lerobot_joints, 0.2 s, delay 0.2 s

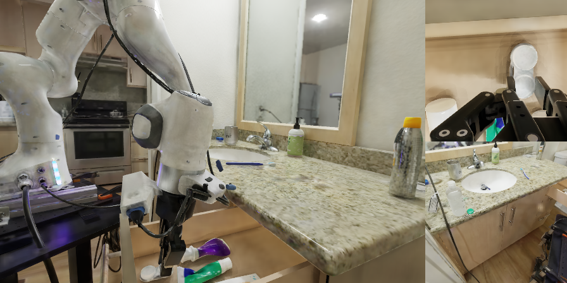R joints -60 39 -21 -122 19 149 -64, 52 -516 -117, -10 14 -99, 54 84 6, 29. Camera -207 -820 192, 80 59 -14, 60 -80 3
{"j1.pos": -59.9, "j2.pos": 39.2, "j3.pos": -20.7, "j4.pos": -121.8, "j5.pos": 18.7, "j6.pos": 148.7, "j7.pos": -63.8, "grip.pos": 32}

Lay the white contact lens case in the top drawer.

{"j1.pos": -60.2, "j2.pos": 39.5, "j3.pos": -20.5, "j4.pos": -121.6, "j5.pos": 18.9, "j6.pos": 149.0, "j7.pos": -64.2, "grip.pos": 0}
